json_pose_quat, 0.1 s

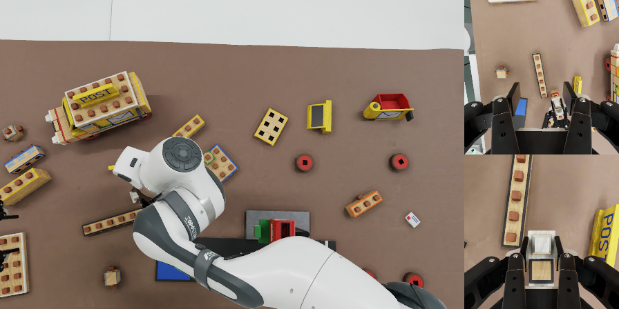R 466 240 69, -19 46 -87, 92 39 0, 31. L 389 409 293, -1 0 -100, 99 12 -1, 57. Camera 450 10 878, 15 -2 -99, 0 -100 2
{"right": {"position": [0.466, 0.240, 0.069], "rotation": [0.214, -0.534, -0.805, -0.143], "gripper": 0.031}, "left": {"position": [0.389, 0.409, 0.293], "rotation": [0.003, -0.662, -0.749, 0.004], "gripper": 0.057}}

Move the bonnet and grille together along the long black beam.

{"right": {"position": [0.466, 0.240, 0.067], "rotation": [0.203, -0.538, -0.805, -0.142], "gripper": 0.000}, "left": {"rotation": [0.004, -0.662, -0.749, 0.005]}}
